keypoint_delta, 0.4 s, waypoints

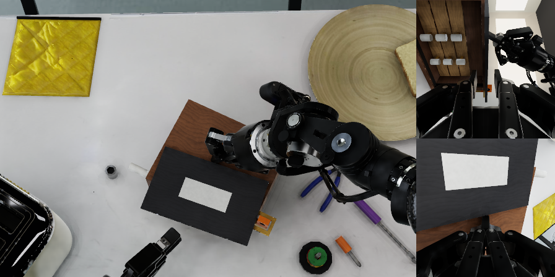R 16 1028 329, -47 87 17, -82 -50 29, 0. L -60 1040 189, 69 0 73, 0 -100 0, 27. Camera 1175, 0 94 33, 100 0 0

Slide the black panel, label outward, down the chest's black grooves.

R502477505501500499501500499 L530500508490497509489506510
